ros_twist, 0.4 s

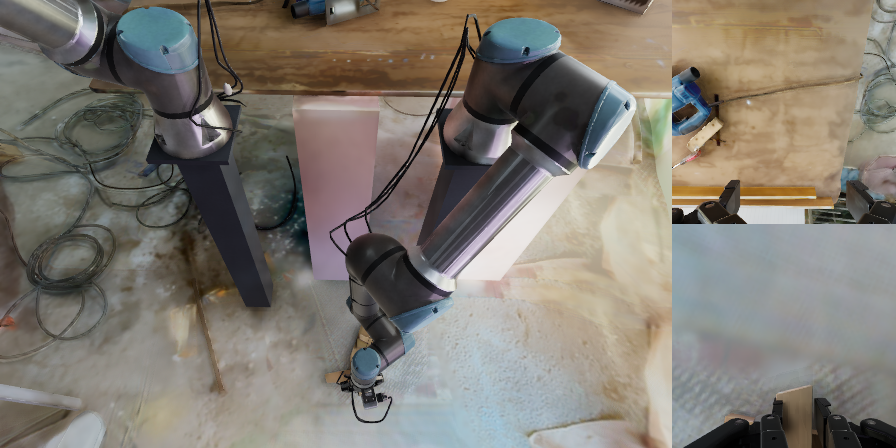R -319 -85 -812, 0 0 -100, -23 97 0, 29. L 375 350 406, 45 0 -89, 0 100 0, 88. Camera -616 -16 607, 55 2 -84, 3 -100 0

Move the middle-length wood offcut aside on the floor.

right_twist: {linear: {x: 0.000, y: 0.000, z: 0.000}, angular: {x: 0.00, y: 0.00, z: 0.00}}
right_gripper: {position: 0.000}
left_twist: {linear: {x: 0.000, y: 0.000, z: 0.000}, angular: {x: 0.00, y: 0.00, z: 0.00}}
left_gripper: {position: 0.088}
